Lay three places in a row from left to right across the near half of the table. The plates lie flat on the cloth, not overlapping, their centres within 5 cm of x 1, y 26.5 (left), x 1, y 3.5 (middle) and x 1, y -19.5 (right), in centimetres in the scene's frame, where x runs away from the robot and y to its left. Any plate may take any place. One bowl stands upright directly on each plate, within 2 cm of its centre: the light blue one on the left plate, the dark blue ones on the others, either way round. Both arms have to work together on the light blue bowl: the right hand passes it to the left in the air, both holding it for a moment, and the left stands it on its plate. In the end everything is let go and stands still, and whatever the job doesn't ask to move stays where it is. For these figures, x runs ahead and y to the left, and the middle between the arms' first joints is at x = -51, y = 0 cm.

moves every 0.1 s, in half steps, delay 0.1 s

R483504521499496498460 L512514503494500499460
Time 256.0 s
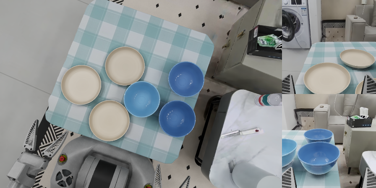C585 R537701193533537586594497465119e462650050 L414698239531534588594501466119e358649085

R465508541497490497460 L521526505489500495460
R458510554494478492460 L525528508481500493460
R457508558493470488464 L523528508476502490460
R455506559491466487473 L520526509476502490465
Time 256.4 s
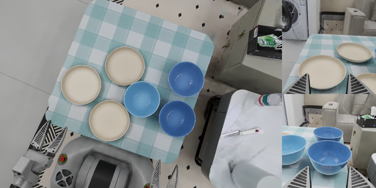C585 R529704202523540588597492478044e470659052 L418705240534545583594492466041e360659090

R455506559489466487495 L522526510476500490489
R456506561489466485500 L524522510476500490500
R456506561491464486500 L524520510476502490500e535598587
R459506560491464486500 L526520510476502490500e542596601
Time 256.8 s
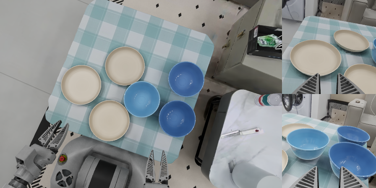C585 R520706212507546589599484501038e486673057 L422711240537556574593481468029e365673100

R461510559491466486500 L523522514478502490500
R459508560491466486500 L525520514478500490500
R455508559489464487500 L516532510473500493500e411520622
R459508560489466487500 L515538506465502493500e409516638
